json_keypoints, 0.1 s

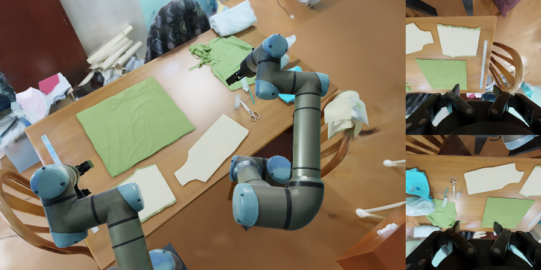R 373 -358 408, 47 2 -88, -3 100 1, 87. L 373 366 419, 49 -1 -87, 1 100 -1, 88. Camera -165 229 1276, 40 -31 -86, -61 -79 0
{"right": {"points": [316.4, -359.9, 513.6, 374.1, -411.3, 407.2, 371.3, -304.0, 408.0]}, "left": {"points": [314.1, 367.2, 524.0, 373.1, 419.5, 418.8, 372.0, 311.9, 419.7]}}

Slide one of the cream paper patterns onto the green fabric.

{"right": {"points": [326.9, -360.5, 502.2, 379.1, -410.5, 392.4, 382.0, -303.3, 397.4]}}
